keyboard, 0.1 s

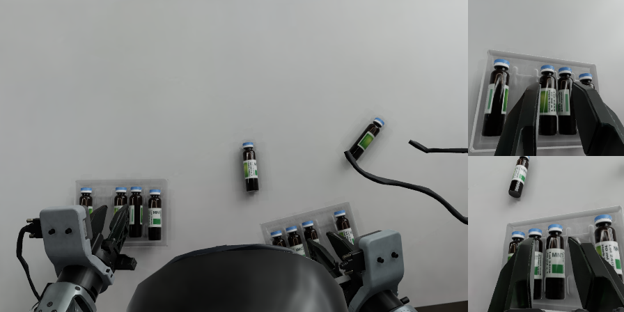R 116 678 7, -45 58 67, 88 40 25, 25. L -156 674 47, 17 63 76, 97 -26 0, 25. Camera 723, 0 98 18, 100 0 0

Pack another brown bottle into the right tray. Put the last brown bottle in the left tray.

R> d2 w4 e1 l1 x1 L> d2 z4
